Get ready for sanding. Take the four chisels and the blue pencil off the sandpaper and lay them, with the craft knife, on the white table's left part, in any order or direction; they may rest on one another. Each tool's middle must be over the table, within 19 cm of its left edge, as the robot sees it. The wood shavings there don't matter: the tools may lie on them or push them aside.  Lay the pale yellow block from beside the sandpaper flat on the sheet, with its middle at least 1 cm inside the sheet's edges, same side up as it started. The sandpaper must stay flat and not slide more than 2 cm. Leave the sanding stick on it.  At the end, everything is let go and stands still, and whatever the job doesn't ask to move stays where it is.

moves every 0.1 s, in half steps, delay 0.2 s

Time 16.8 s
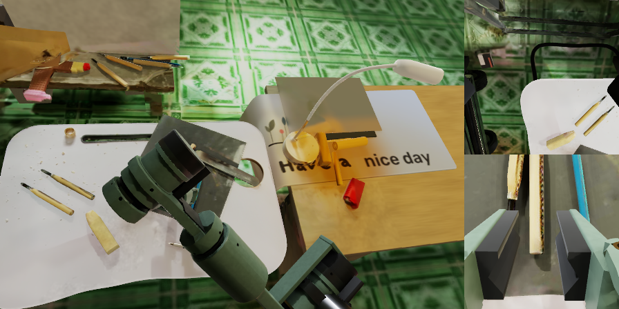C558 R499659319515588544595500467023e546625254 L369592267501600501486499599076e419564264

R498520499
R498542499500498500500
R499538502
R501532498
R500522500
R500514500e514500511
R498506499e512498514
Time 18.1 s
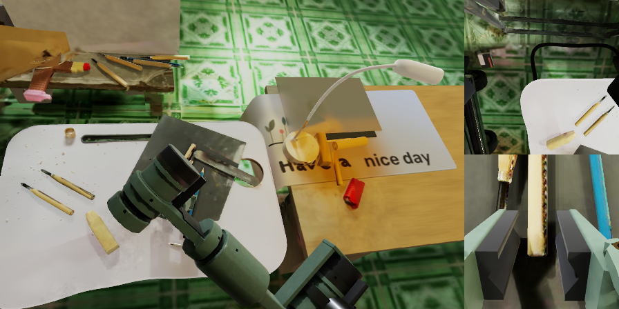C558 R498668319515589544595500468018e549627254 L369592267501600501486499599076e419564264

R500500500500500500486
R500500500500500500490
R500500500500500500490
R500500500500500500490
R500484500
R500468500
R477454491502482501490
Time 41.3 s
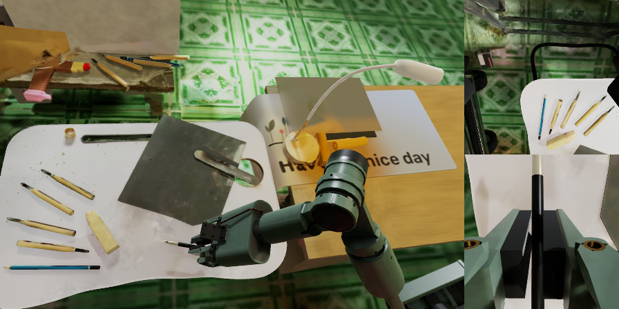C558 R505658285454589507515501599007e596634257 L369592267501600501486499599076e419564264

R369496474500490500494
R364498471500488500494
R364496471502490501494
R366496472502490501494e390476486
R368498471499490502494e394470483
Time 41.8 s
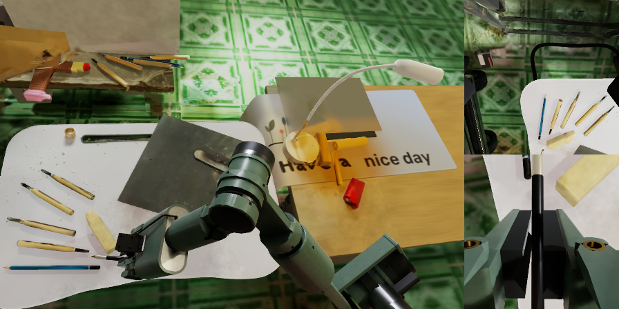C558 R469657278453588502506501600007e568629260 L369592267501600501486499599076e419564264

R382514472499492502494
R398530477500494500494
R439542485
R475544492
R494536499
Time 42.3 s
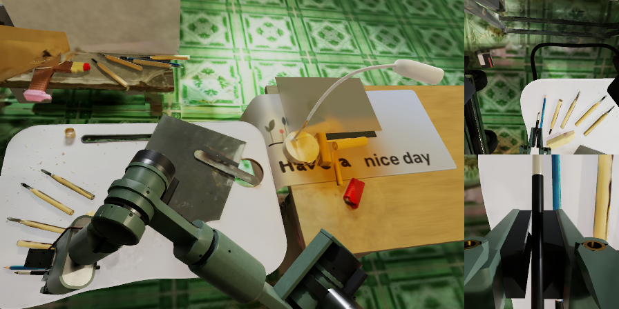C558 R441663272452588499500501600007e549625256 L369592267501600501486499599076e419564264

R498526499
R500518500
R502512501
R500506500e507498509
Re506496510
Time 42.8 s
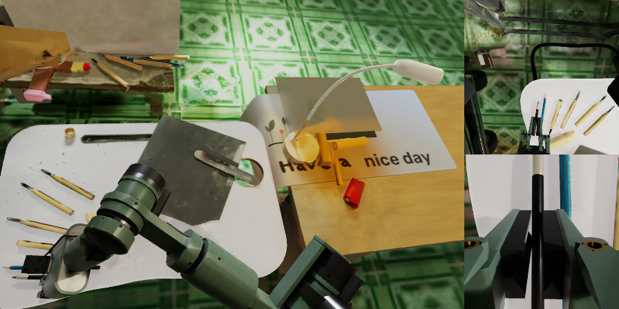C558 R441668273453588500500501600007e548626255 L369592267501600501486499599076e419564264

hold
hold
hold
R500500500500500500534
R500498500500500500534
R502484501500500500529
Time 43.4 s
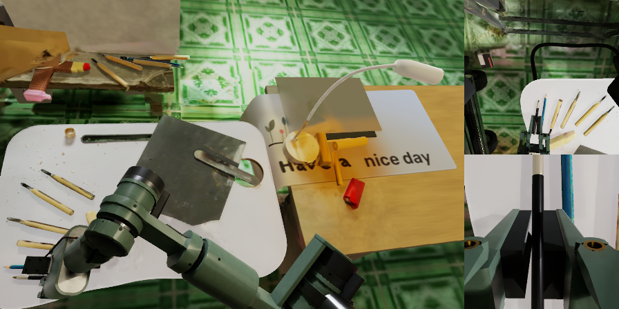C558 R440669273452588500500500600011e549625255 L369592267501600501486499599076e419564264

R500470500500500500510
R507446509500514500500
R513428517502530501500
R527442537502546501500
R540462554502558501500
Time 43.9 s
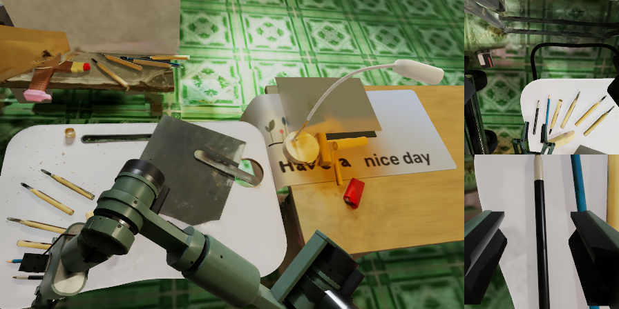C558 R443658275453588507517501599039e548624256 L369592267501600501486499599076e419564264

R546482560501562498500
R547494558501562498500
R549502559503560499500
R551508563503558499500
R538522546500540500500e508504502
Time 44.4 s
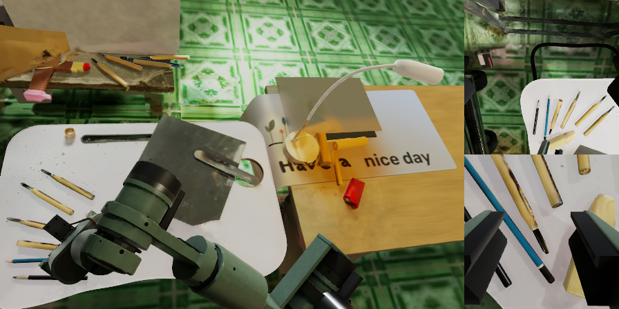C558 R455654291465588532568500573039e547624255 L369592267501600501486499599076e419564264

R520532526500520500500e516506505
R509520512500508500500
R502504501
hold
hold
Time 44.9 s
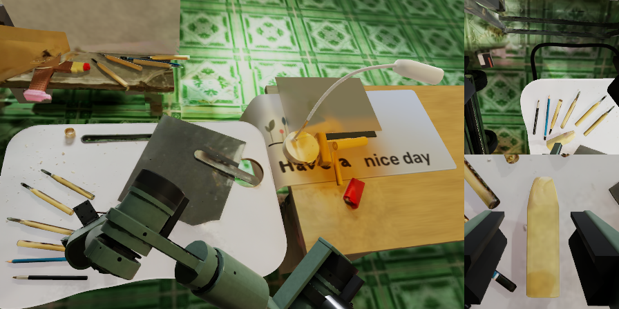C558 R460658296470588536578501563039e549626254 L369592267501600501486499599076e419564264

R502520504
R504540505
R503540502
R502532501
R502522501
R500514500e510498511
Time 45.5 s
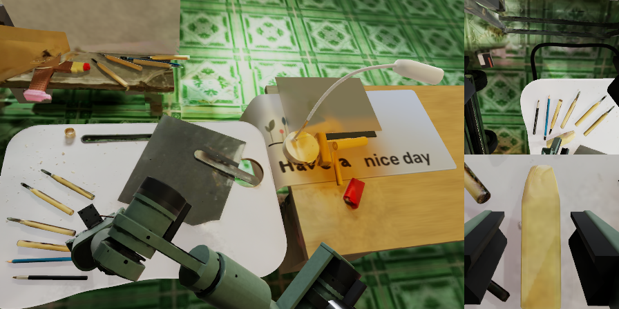C558 R460665296470588536578501562039e551628253 L369592267501600501486499599076e419564264

R500506500e506494513
hold
hold
hold
hold
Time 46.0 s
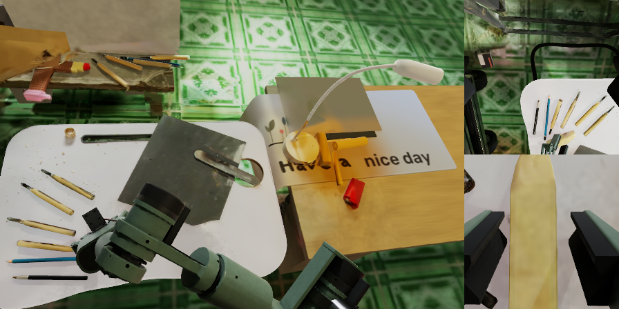C558 R461669296471589536578500562039e553629253 L369592267501600501486499599076e419564264

R500500500500500500476
R500500500500500500476
R500500500500500500483
R500500500500500500490
R500500500500500500490
R500500500500500500490
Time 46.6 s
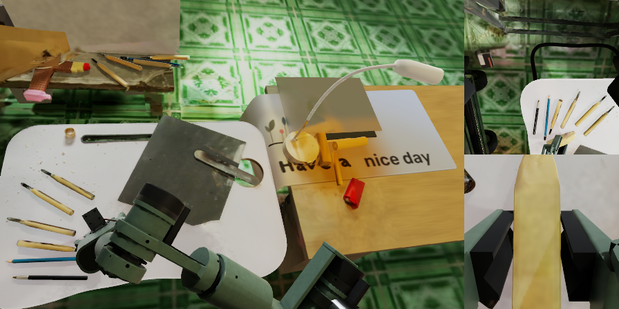C558 R461669296471589536578500562026e553629254 L369592267501600501486499599076e419564264

R502486501
R502472501
R521468524
R541470545
R569482576
R583494591
R585502592
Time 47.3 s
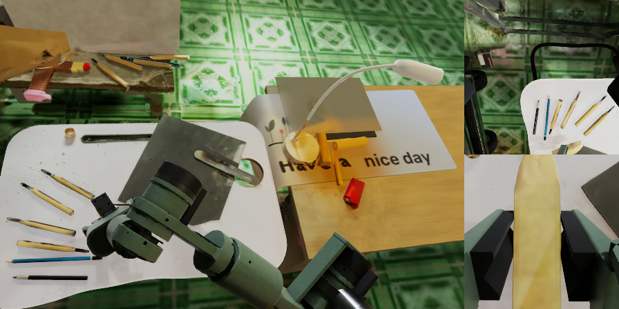C558 R471661308470588537578500563026e560627260 L369592267501600501486499599076e419564264

R577506583
R557514561
R537520540
R519524518e509512489
R506522506e500514484
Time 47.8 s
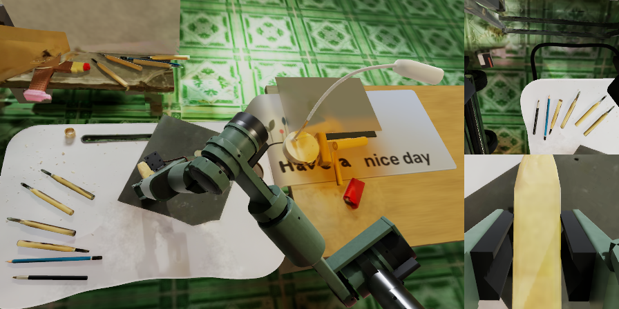C558 R485663325470588537578500562026e571626266 L369592267501600501486499599076e419564264

R503518502
R502512501
R500506500
hold
hold
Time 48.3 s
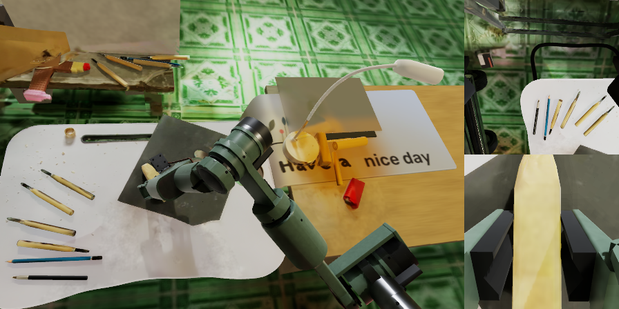C558 R486667325470588536578501562026e573628264 L369592267501600501486499599076e419564264

hold
R500500500500502500531
R500500500500502500531
R500488500500500500525
R500474500500500500508
R502454497
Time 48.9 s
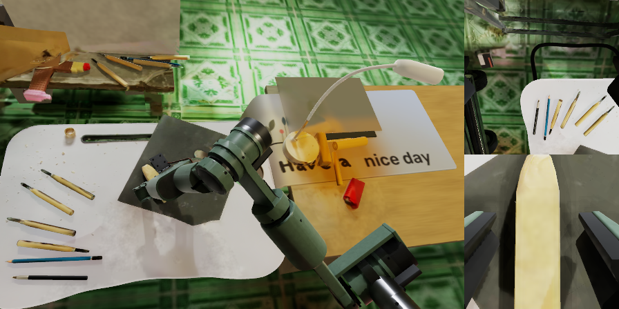C558 R486667325470588537578501562055e572627265 L369592267501600501486499599076e419564264

R506438494
R515424483
R522414471
R522432471e485490505
R519452476e485496498
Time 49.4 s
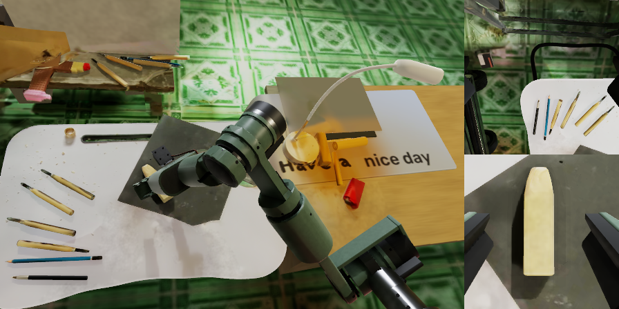C558 R490650321471588537579500562055e571624268 L369592267501600501486499599076e419564264

R510478487
R501494498
hold
hold
hold
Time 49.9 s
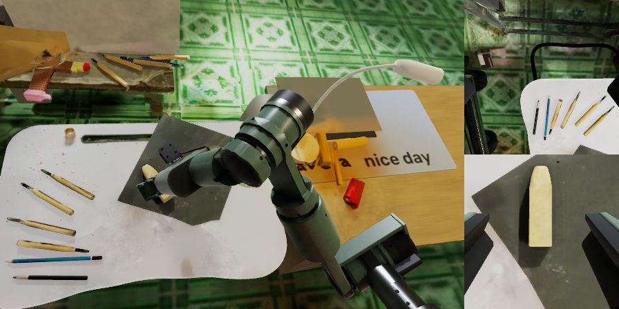C558 R492644318471588536578501562055e569622269 L369592267501600501486499599076e419564264

hold
hold
hold
hold
hold
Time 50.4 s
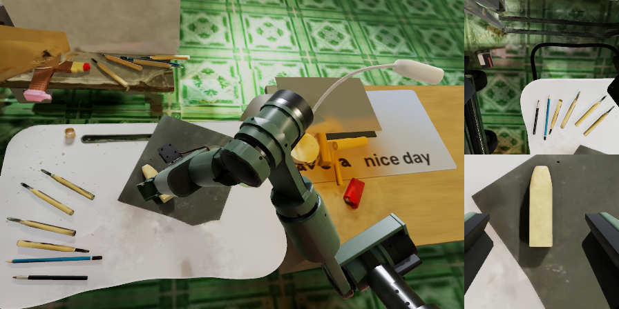C558 R492644318471588536578500562055e569622269 L369592267501600501486499599076e419564264

hold
hold
hold
hold
hold
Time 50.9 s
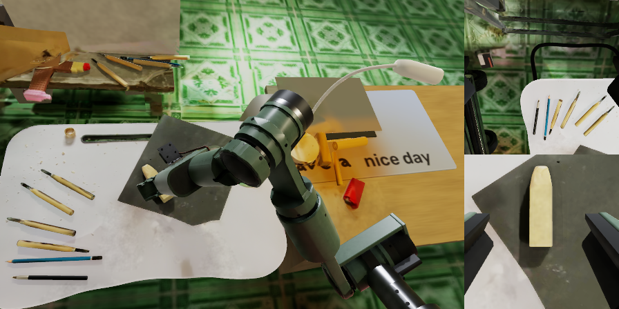C558 R492644318471588536578500562055e569622269 L369592267501600501486499599076e419564264

done
